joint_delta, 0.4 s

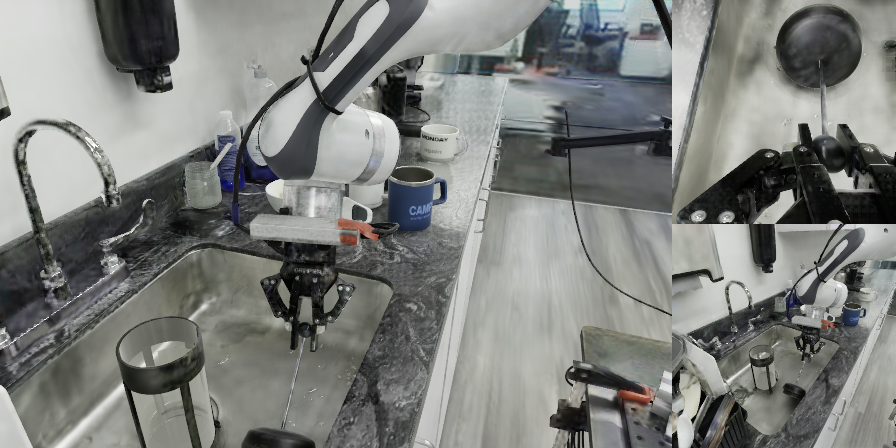R joints 4 32 -9 -111 38 128 45, 578 35 141, -10 43 -90, 98 20 -1, 24. Camera 339 523 601, 33 -83 -45, -93 -37 0

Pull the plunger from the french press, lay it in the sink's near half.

R486548486520495540469476
